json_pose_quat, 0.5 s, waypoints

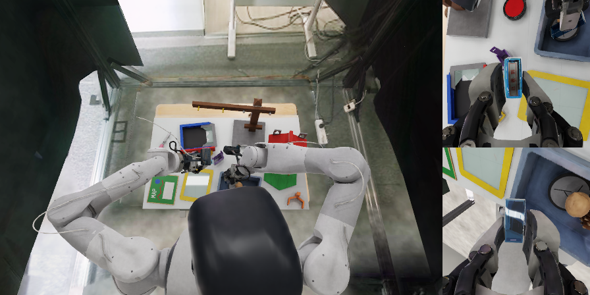R 344 -1 127, -8 46 -89, 10 -88 -46, 20. L 403 90 190, 24 -70 -67, -96 -6 -28, 19. Camera 29 17 1239, 39 1 -92, 0 -100 -1
{"right": {"position": [0.344, -0.001, 0.127], "rotation": [0.238, -0.969, -0.059, 0.027], "gripper": 0.020}, "left": {"position": [0.403, 0.090, 0.190], "rotation": [0.169, 0.627, -0.664, 0.370], "gripper": 0.019}}

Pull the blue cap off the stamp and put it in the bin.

{"right": {"position": [0.320, 0.003, 0.076], "rotation": [0.136, -0.988, -0.068, 0.019], "gripper": 0.000}, "left": {"position": [0.412, 0.094, 0.185], "rotation": [0.185, 0.698, -0.634, 0.277], "gripper": 0.001}}
